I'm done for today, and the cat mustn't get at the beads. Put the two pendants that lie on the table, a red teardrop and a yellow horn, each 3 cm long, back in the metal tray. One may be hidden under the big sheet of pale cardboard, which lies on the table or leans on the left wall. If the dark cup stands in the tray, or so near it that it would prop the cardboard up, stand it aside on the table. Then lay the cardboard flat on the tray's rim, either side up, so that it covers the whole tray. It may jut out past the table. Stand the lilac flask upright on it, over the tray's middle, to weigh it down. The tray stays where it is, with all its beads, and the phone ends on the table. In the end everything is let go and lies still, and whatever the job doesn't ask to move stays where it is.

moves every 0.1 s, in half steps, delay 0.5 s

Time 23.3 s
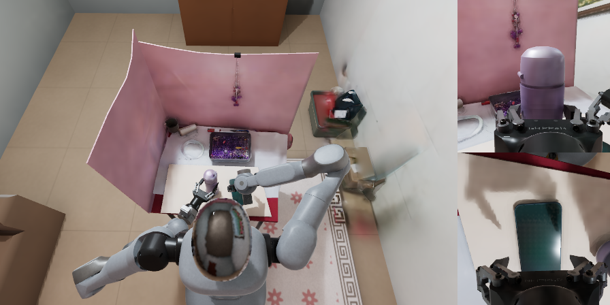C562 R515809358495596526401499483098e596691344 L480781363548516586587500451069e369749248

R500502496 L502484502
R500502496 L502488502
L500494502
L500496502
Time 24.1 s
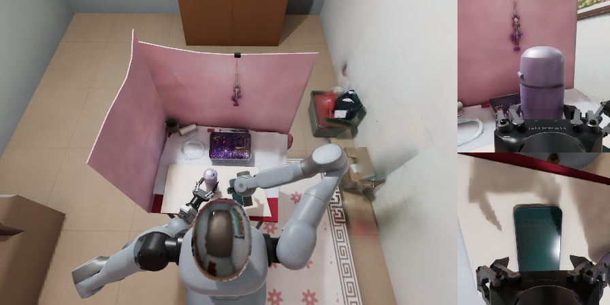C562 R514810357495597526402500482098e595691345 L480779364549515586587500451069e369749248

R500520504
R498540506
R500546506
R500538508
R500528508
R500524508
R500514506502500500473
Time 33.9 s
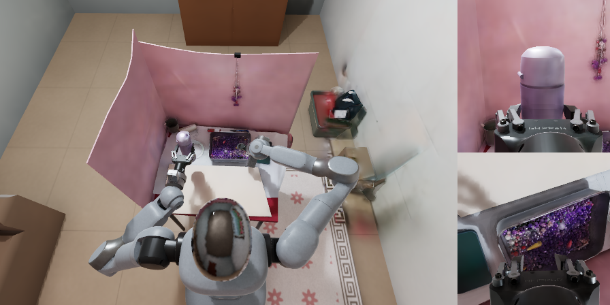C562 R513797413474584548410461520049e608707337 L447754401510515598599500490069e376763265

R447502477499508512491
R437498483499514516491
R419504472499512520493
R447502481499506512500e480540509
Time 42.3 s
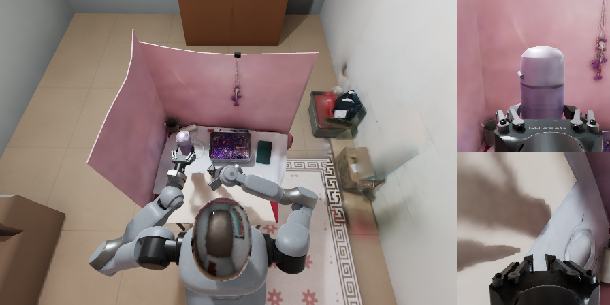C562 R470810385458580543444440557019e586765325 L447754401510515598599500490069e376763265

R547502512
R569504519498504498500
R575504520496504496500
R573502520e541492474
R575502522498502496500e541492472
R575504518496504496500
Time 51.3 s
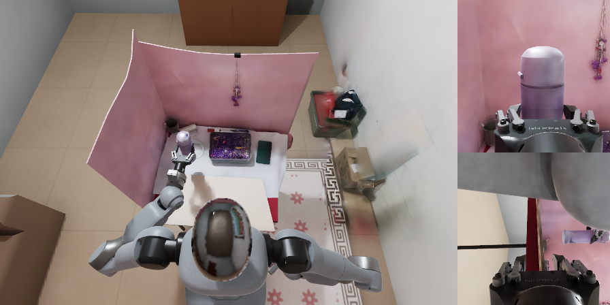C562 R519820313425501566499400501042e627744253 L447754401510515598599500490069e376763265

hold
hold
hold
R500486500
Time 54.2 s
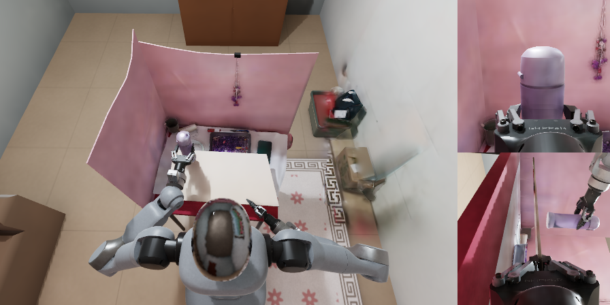C562 R523800346426498567496400492005e632736262 L447754401510515598599500490069e376763265

R510488549
R512490549498502498496e496510502
R513494561494502500496e496514504
R518484577494502500496
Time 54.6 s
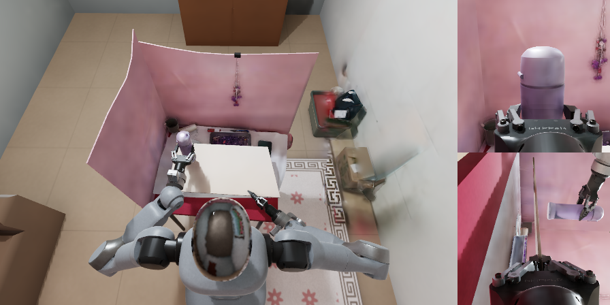C562 R525798357426500567495400495005e633736264 L447754401510515598599500490069e376763265

R512488551
R512488551498502500496
R511492561492502502496
R516484579494502502496
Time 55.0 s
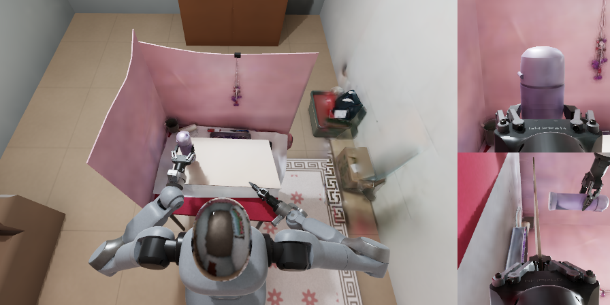C562 R527796368426504567494400499005e633737266 L447754401510515598599500490069e376763265

R511484553
R510500545498502506496
R508516548495504514496
R508532540498504510496
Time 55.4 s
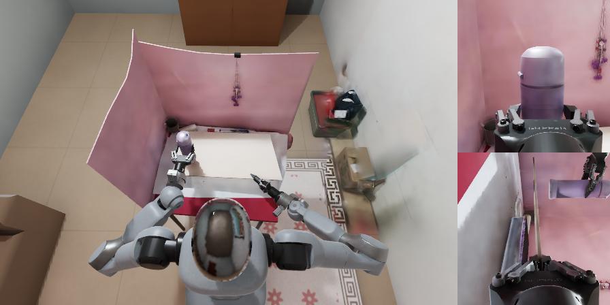C562 R529794378427507567494400504005e632739268 L447754401510515598599500490069e376763265

R505544518
R502546504500500500509
R500540502
R502534502500500500514
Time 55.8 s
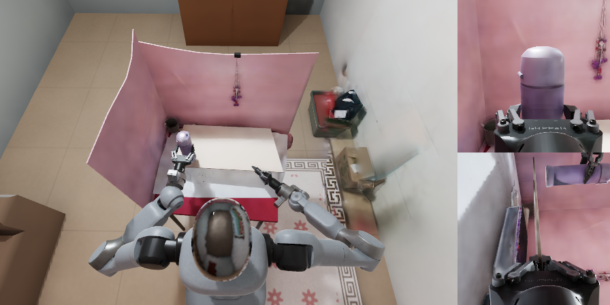C562 R531794388427505568499400507005e630743271 L447754401510515598599500490069e376763265

R502534502498500500507
R500524502498500500516e488518495
R500512500500500500511e492512494
R502506500500502500508
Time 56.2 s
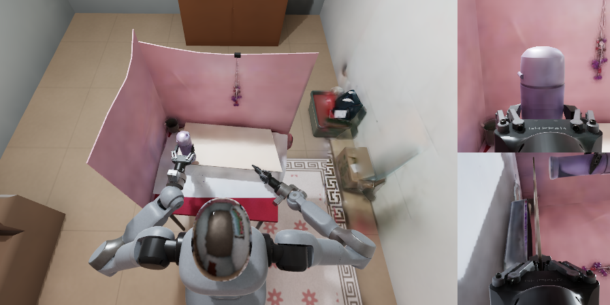C562 R531801391427504568501400507005e626750273 L447754401510515598599500490069e376763265

R502508500
R500506500
R500506500
R500504500
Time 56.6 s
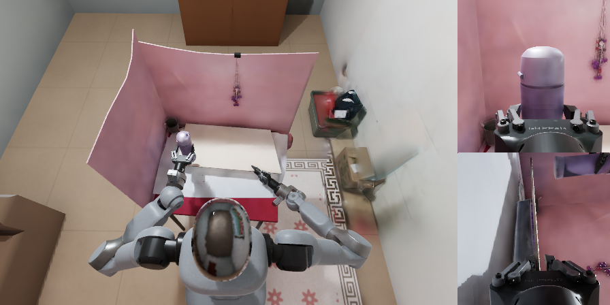C562 R531804391427503568501400506023e625753273 L447754401510515598599500490069e376763265

R519504483
R540502464
R550502452
R546498456
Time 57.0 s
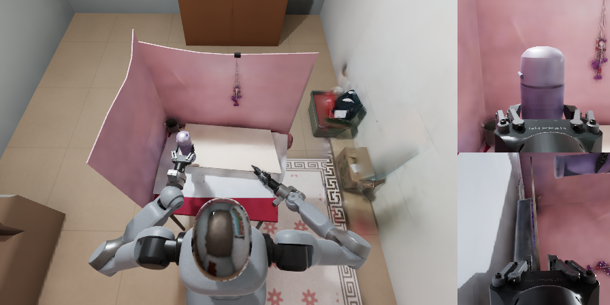C562 R531805390428503569501400507024e625751272 L447754401510515598599500490069e376763265

R536498464
R521498477
R519472479
R525442475
R519456483
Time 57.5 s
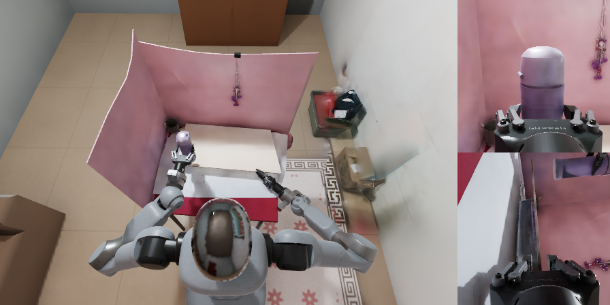C562 R539805383428504569501400507024e628747269 L447754401510515598599500490069e376763265

R504484492
R496498496
hold
hold
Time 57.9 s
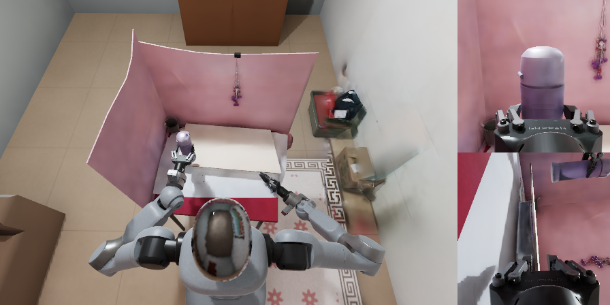C562 R545800378428504569501400507024e631740267 L447754401510515598599500490069e376763265

hold
hold
L527502515500498500490
L553506531500496500490
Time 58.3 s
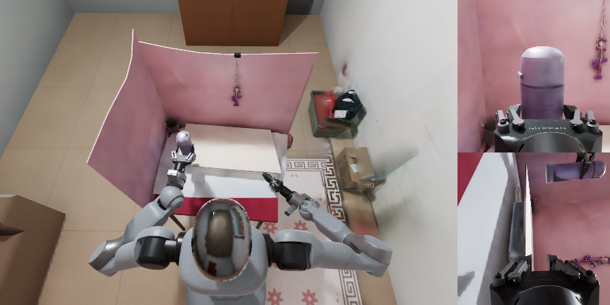C562 R545798378428504569501400507024e633735266 L447754401510515598599500490069e377765266

L549508526
L545510526500496500490
L552510533e549534568
L568514537500496498490e554532577
L562516539
L566516537498496500490
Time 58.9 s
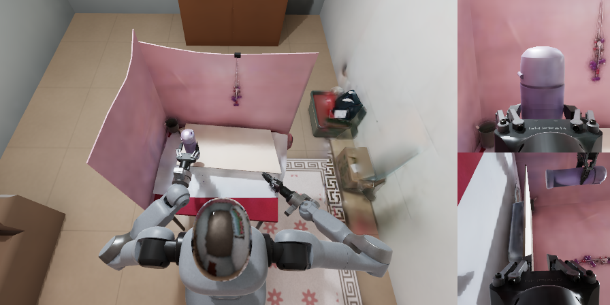C562 R545798377428504569501400507024e633735266 L455754405508515599600500492069e385772275

L562516537
L564516537500496500490e557512563
L562520539500494502490e553506565
L566518537
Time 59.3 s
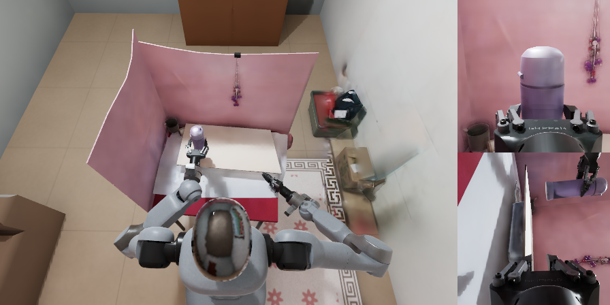C562 R545798377428504569501400507024e633735266 L467756412504514599600500496069e396778287

L566518537498496500490
L562520537
L564520537500496500490e553494555
L560526537500494502490e545486556
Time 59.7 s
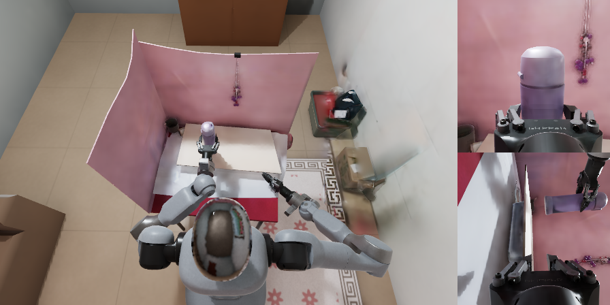C562 R545798377428504569501400507024e633735266 L480758419501514599600500499069e409782298

L562530537
L556532533498498502490
L533542520
L517550511e503494512
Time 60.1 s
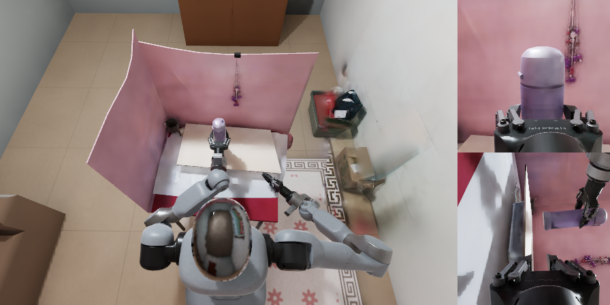C562 R545798377428504569501400507024e633735266 L490761426499514599600499502069e419783306

L508546504e491492512
L502532502
L500512502500498500534
L502506500500498500534
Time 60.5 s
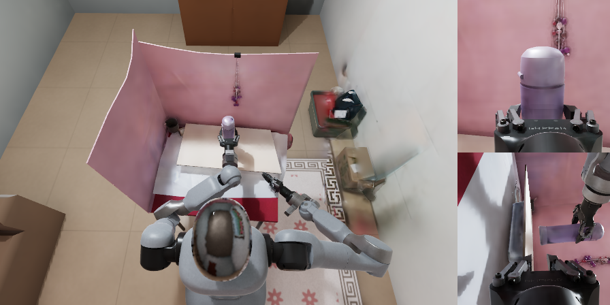C562 R545798377428504569501400507024e633735266 L501767432497515599600499504069e426781313

L504504498500500500530
L502510498498500502513
L502510498
L502510498
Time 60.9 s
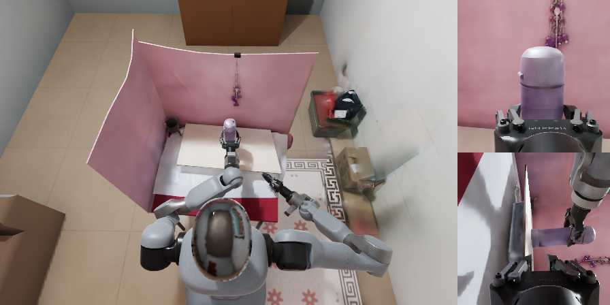C562 R545798377428504569501400507024e633735266 L501772432496515599600500504071e426781314

L502508498
L502506500
L503496470
L503486442
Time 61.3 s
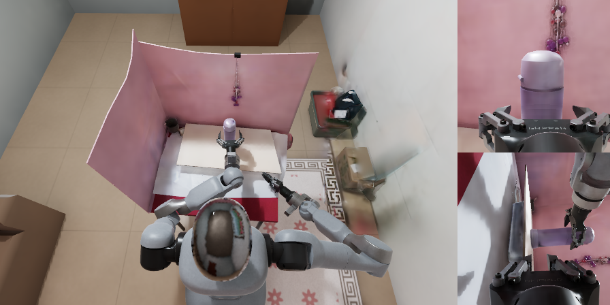C562 R545798377428504569501400507024e633735266 L501772432495514599600499505101e427781314

L508486450
L504480454
L501476446
L505474440
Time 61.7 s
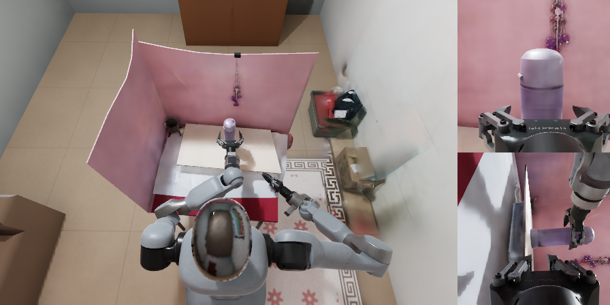C562 R545798377428504569501400507024e633735266 L501772431494515599600500506101e427781313

L504478454
L502482464
L501484470
L501486474
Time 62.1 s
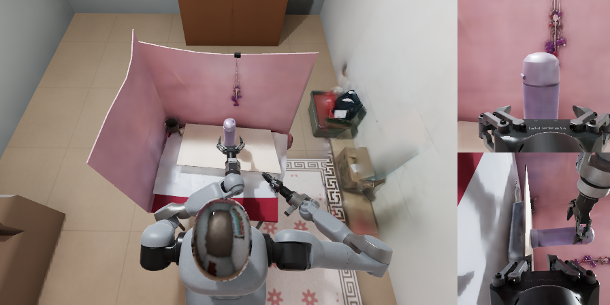C562 R545798377428504569501400507024e633735266 L502768418495515599600500505101e426783309

L501488480
L503490484e507508482
L503490486e507510480
L501492486
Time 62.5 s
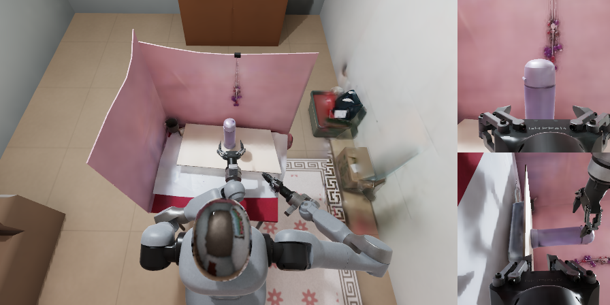C562 R545798377428504569501400507024e633735266 L502765412495515599600500505101e426785306

L499490486
L499492488
L500494492
L500496496
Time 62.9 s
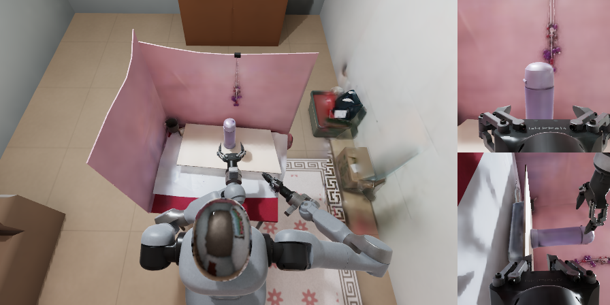C562 R545798377428504569501400507024e633735266 L503764408495515599600500505101e427786304

L502498498
hold
hold
hold
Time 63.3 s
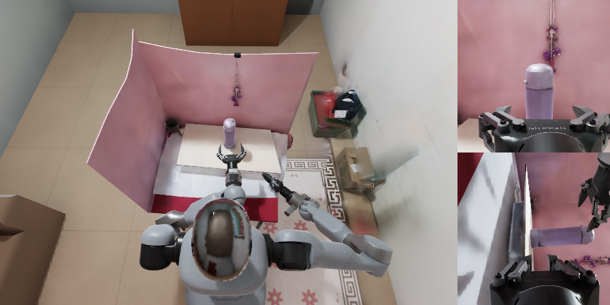C562 R545798377428504569501400507024e633735266 L502763406495515599600500505101e427786303

hold
hold
hold
hold
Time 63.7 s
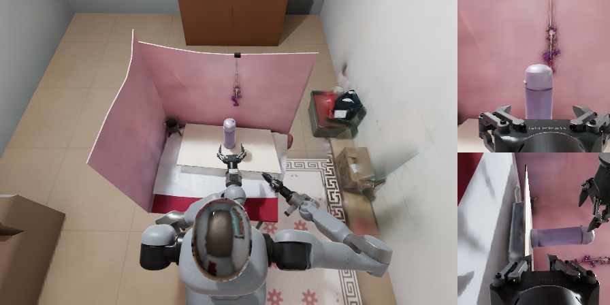C562 R545798377428504569501400507024e633735266 L503762406495515599600500505101e428786303

hold
hold
hold
hold
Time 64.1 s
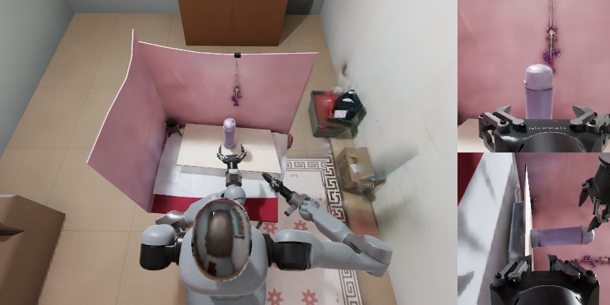C562 R545798377428504569501400507024e633735266 L502762406495515599600500505101e428786303

hold
hold
hold
